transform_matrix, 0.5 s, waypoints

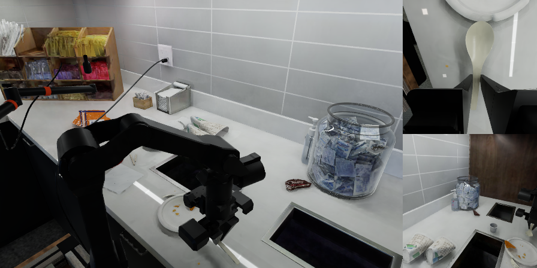R 255 -75 48, -1 -1 -100, 100 -7 -1, 9. Camera -63 -350 567, 61 63 -48, 71 -70 -1
matrix: 0.068 0.998 -0.011 0.255 0.998 -0.068 -0.006 -0.075 -0.007 -0.011 -1.000 0.048; gripper: 0.009

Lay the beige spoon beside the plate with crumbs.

matrix: 0.835 0.550 -0.008 0.267 0.550 -0.835 0.010 -0.062 -0.001 -0.013 -1.000 0.045; gripper: 0.004
